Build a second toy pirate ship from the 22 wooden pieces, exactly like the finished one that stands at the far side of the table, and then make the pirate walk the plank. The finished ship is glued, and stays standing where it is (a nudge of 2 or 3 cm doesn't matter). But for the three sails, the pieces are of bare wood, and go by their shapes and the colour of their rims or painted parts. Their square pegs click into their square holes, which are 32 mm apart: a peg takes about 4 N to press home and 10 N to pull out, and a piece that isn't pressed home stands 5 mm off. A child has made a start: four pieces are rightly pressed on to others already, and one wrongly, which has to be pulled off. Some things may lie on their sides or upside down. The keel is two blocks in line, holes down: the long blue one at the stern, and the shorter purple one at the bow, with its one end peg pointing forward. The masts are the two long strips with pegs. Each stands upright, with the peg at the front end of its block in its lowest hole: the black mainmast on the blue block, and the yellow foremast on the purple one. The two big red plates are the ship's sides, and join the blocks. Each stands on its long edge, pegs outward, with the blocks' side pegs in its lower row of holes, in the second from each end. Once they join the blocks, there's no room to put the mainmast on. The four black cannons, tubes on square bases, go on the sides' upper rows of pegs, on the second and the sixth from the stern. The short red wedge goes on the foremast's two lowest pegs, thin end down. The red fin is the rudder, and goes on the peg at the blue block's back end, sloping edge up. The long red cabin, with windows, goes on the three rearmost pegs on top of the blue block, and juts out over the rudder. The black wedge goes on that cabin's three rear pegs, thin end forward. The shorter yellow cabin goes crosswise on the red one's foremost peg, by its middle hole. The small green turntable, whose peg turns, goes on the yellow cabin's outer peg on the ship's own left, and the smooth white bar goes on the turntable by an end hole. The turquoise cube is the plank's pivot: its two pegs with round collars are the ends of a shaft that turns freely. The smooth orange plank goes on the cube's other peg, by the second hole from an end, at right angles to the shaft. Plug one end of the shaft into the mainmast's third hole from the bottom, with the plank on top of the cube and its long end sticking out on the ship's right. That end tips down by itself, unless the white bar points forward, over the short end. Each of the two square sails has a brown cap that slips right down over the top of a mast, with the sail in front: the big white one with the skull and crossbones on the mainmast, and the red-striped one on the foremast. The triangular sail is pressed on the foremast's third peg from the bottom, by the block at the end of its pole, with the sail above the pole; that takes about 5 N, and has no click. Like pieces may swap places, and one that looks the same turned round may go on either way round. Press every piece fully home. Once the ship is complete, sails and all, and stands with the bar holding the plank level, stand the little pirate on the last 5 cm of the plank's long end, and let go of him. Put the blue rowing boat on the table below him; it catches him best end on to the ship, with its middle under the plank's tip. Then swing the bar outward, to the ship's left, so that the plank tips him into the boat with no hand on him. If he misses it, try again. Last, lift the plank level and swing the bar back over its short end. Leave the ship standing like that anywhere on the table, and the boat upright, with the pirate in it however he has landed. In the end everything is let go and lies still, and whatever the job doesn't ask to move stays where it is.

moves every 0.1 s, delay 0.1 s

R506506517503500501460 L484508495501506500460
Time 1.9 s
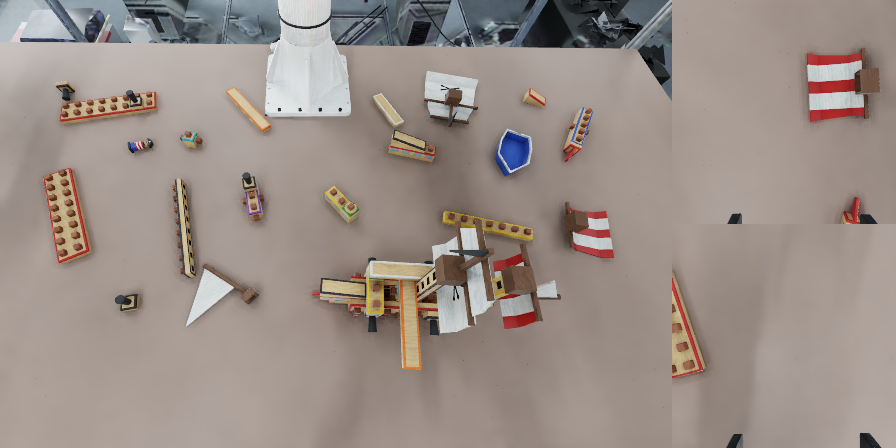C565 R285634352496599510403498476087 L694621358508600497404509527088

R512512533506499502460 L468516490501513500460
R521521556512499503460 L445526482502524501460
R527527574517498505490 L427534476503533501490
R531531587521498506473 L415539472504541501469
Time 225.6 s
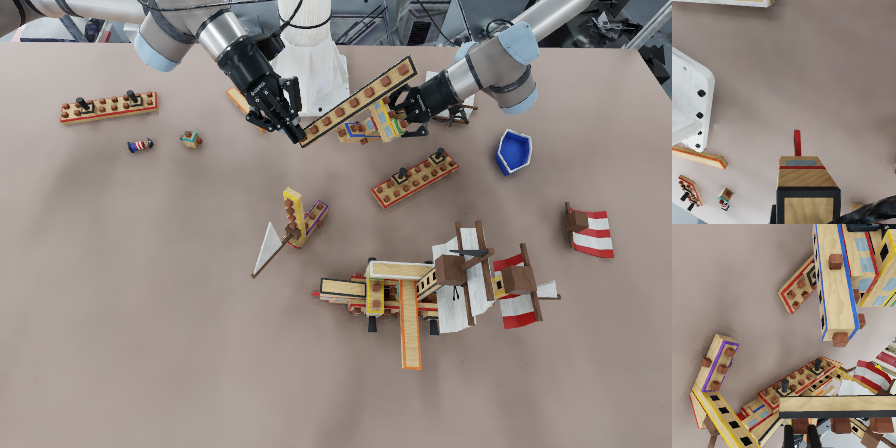C565 R488623351561561449573432506013 L527650383427568495542539418032

L461501494
L478500497
L489500498
L494499499
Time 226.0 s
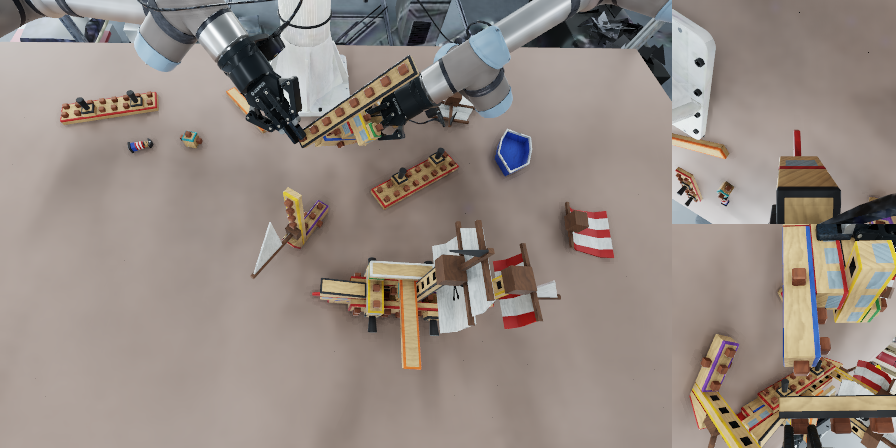C565 R488623351561561449573432506013 L518650381427568495543539418032

L497499500
L498499500
hold
hold
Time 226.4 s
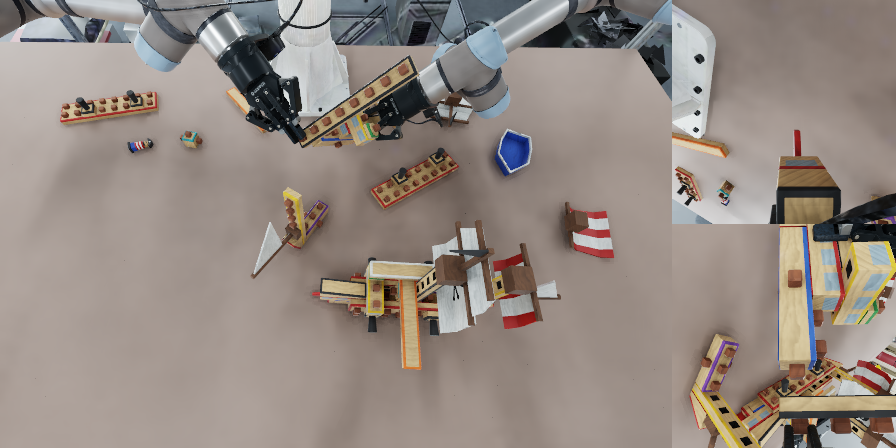C565 R488623351561561449573432506013 L518650381427568495543539418032

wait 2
R500500501499501500490
R500501502498502500490
R500501503497503500490
R500502504497503500490
R500502504498503500490
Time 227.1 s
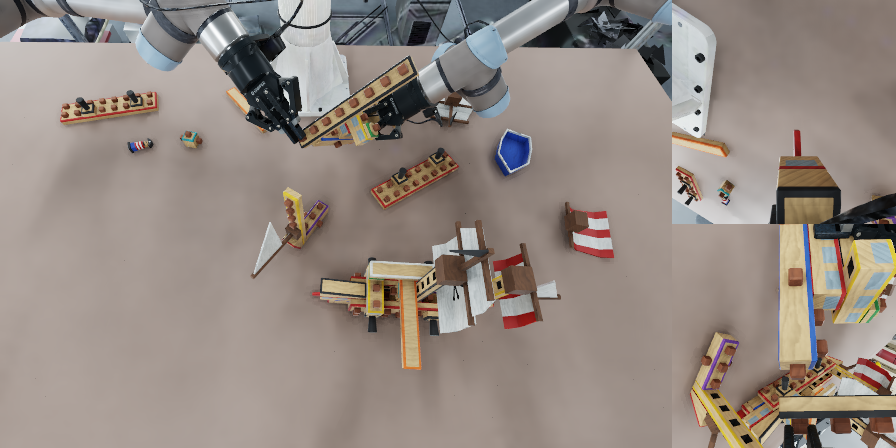C565 R488623351560560447573432505013 L517650381427568495542539418032

R501502504
R501502504
R502503503
R503503503
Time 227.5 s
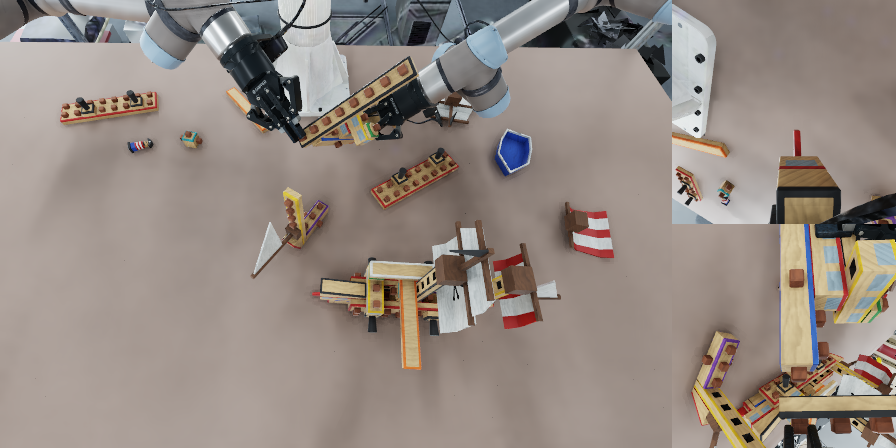C565 R488623352559559445573432505013 L518650381427568495542539418032

R503503503
R503503503
R503503503
R503503503
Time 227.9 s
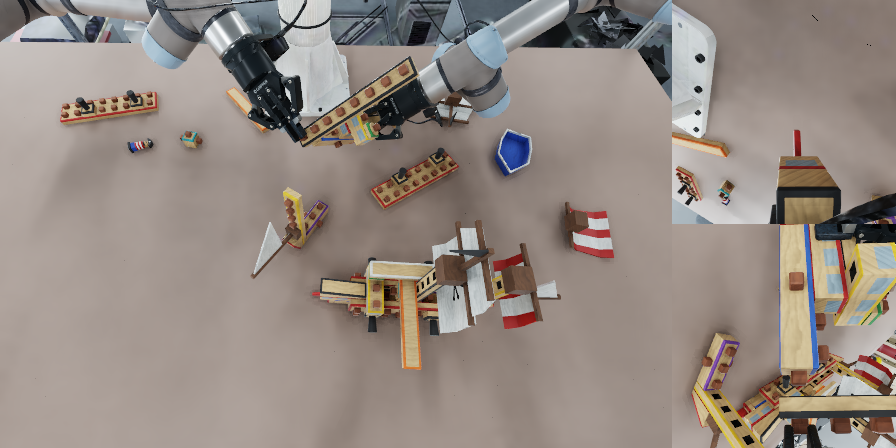C565 R488624353559559445573432505013 L518650381427568495542539418032

R503503503
R503503503
R503503502
R502503502
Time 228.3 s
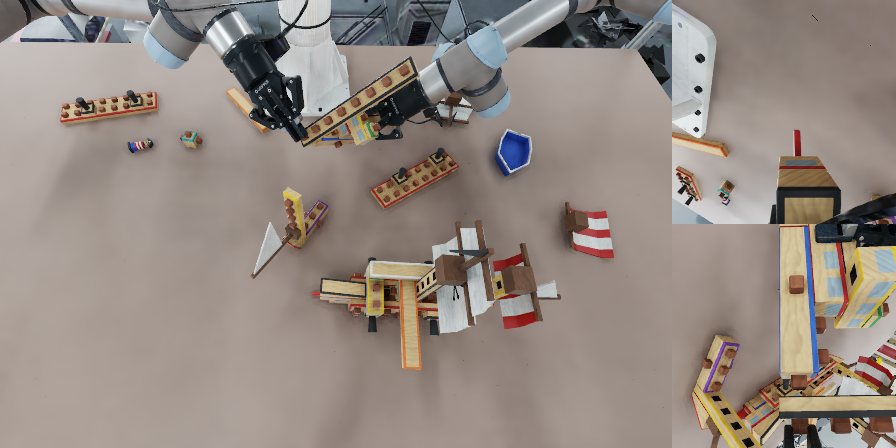C565 R489625353559559445573432505013 L518650381427568495542539418032

R502502502
R502502502
R502502502
R502502502
R502502501
R502502501
R502502501
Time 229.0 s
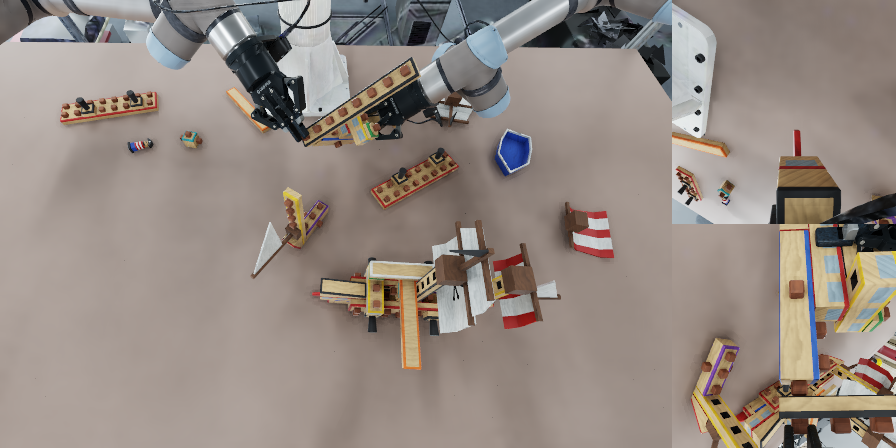C565 R489625354559559445573432505013 L518650381427568495542539418032

R501502501
R501502501
hold
hold
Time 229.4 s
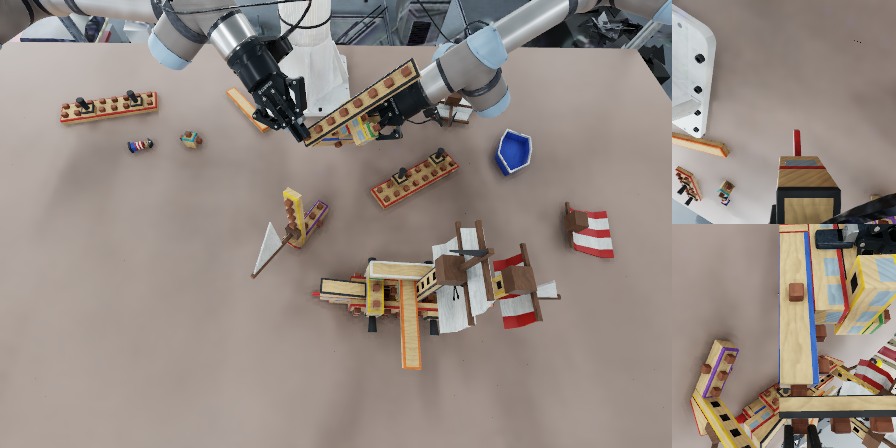C565 R490626354559559445573432505013 L518650381427568495542539418032

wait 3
R500500500
R501501501
R501501502
R502502502
R502502503501501499490
R502503502
R502503502
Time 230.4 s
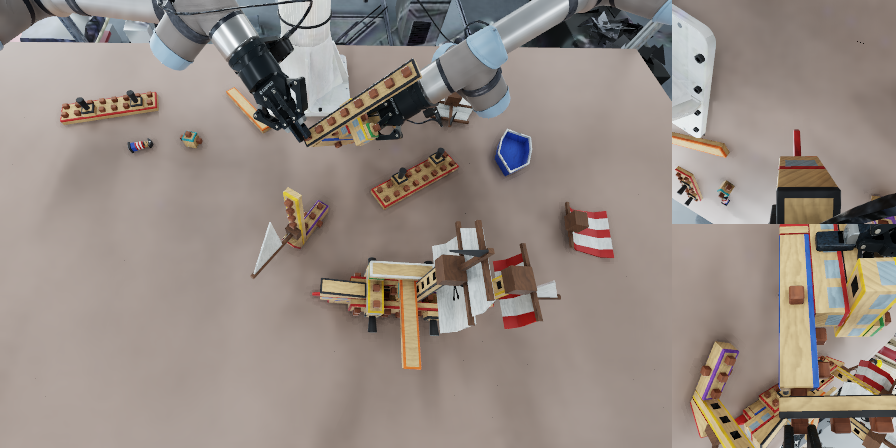C565 R490626355559559445573432505013 L518650381427568495542539418032

R502503502501501498490
R502503503
R502502503
R502502503501501498490
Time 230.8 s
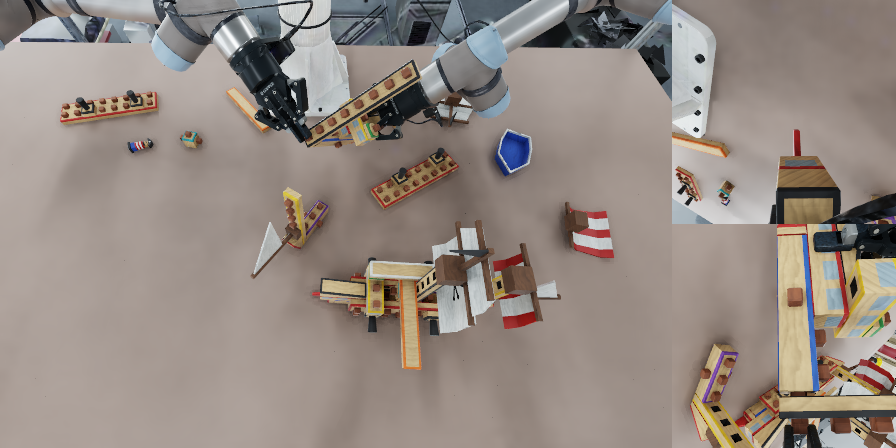C565 R490627355559559445572431503013 L518650381427568495543539418032

R502502503
R502502503
R502503503501501498490
R500500500500500500490
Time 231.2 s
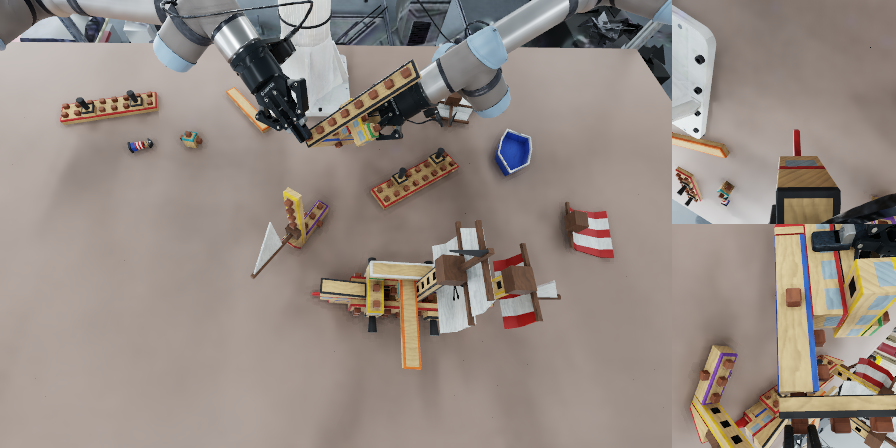C565 R491627355559558444571430502013 L518650381427568495543539418032

hold
hold
hold
hold
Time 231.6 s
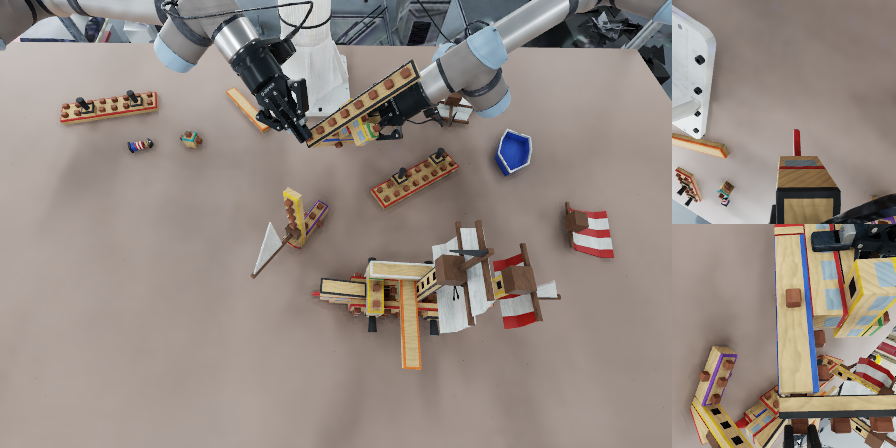C565 R491627355559558444571430502013 L518650381427568495543539418032

hold
hold
R500499500500500500514
R500499500500500500509
R500500500500500500509
